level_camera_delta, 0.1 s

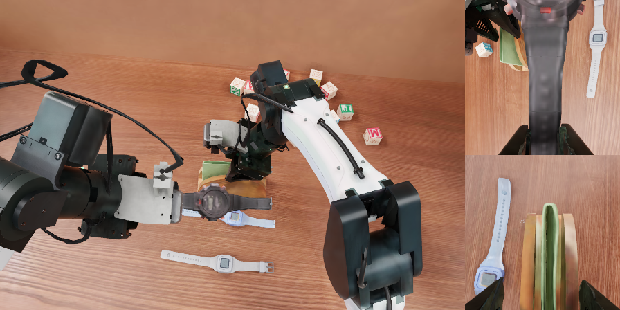R 11 694 376, -50 86 -1, 1 2 100, 48. L -111 527 231, 41 85 33, -6 38 -92, 17. Camera 805, 2 87 50, 100 -2 0

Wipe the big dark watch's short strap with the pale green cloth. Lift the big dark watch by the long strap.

R502501500499501500501 L500500500500500500483
